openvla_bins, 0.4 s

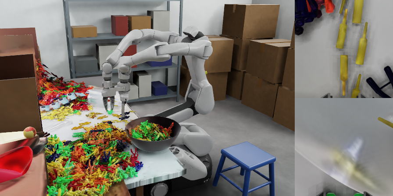R -295 88 2133, 1 94 34, 96 -10 25, 33. L -172 117 1936, -5 94 34, -6 -34 94, 23. Camera 833, 0 -94 -34

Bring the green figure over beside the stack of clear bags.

128 128 128 129 128 127 103 128 128 128 128 128 128 49
